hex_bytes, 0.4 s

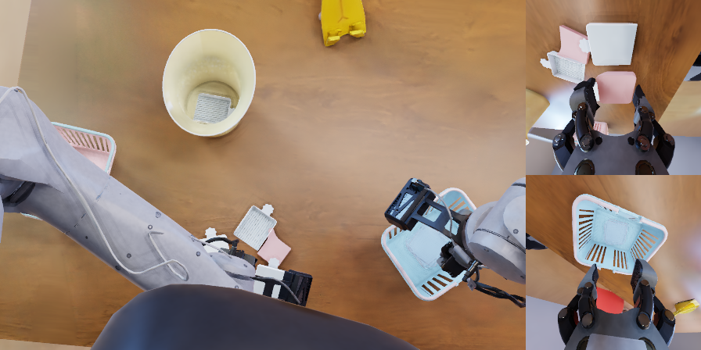R 289 929 65, 0 100 0, 61 0 80, 61. L -52 1013 13, 2 99 10, -24 10 -96, 62. Camera 1055, 0 98 18, 100 0 0

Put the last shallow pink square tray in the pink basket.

8008008008008008007EA8037D569C804807800ABC
